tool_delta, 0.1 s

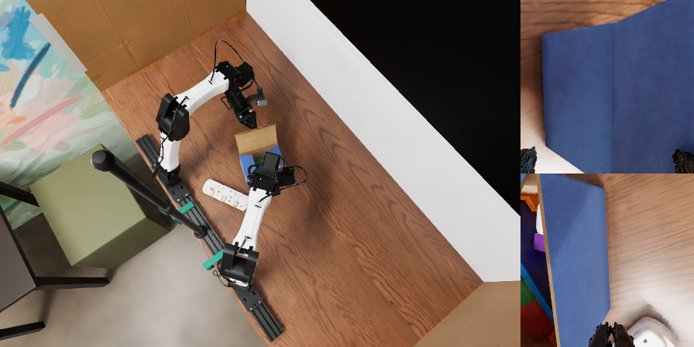R 49 1173 344, 12 95 29, 27 25 -93, 0. L -16 1142 562, 48 71 -52, 21 -67 -71, 63. Camera 1349, 1 95 31, 100 -1 0

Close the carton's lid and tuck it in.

L488529530498491496501
